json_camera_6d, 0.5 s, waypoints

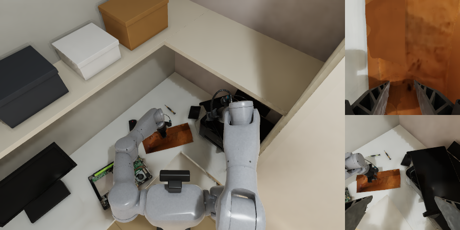R 205 -1 956, -10 -1 100, 99 -11 9, 82. L -62 138 1500, 17 50 85, 29 80 -53, 33. Camera 1339, 0 -56 -83
{"right": {"position": [0.205, -0.001, 0.956], "rotation": [-0.106, -0.994, -0.022, 0.990, -0.108, 0.095], "gripper": 0.082}, "left": {"position": [-0.062, 0.138, 1.500], "rotation": [0.942, -0.337, 0.012, 0.292, 0.796, -0.530], "gripper": 0.033}}

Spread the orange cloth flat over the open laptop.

{"right": {"position": [0.205, -0.001, 0.956], "rotation": [-0.106, -0.994, -0.022, 0.990, -0.108, 0.095], "gripper": 0.082}, "left": {"position": [-0.061, 0.138, 1.501], "rotation": [0.942, -0.336, 0.013, 0.292, 0.797, -0.530], "gripper": 0.032}}
